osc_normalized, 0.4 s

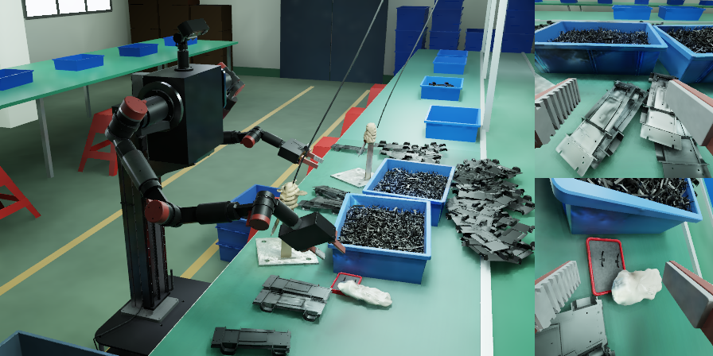R 623 -299 126, 54 48 -69, 84 -20 51, 69. L 394 395 160, 93 -3 -36, -3 -100 0, 70. Camera 943 -1740 894, -32 88 -34, 94 34 0

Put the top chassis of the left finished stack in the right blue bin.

[0.001, 0.005, -0.009, -0.010, -0.004, 0.002, -0.99, 0.000, 0.053, -0.053, 0.011, 0.086, -0.088, -1.00]
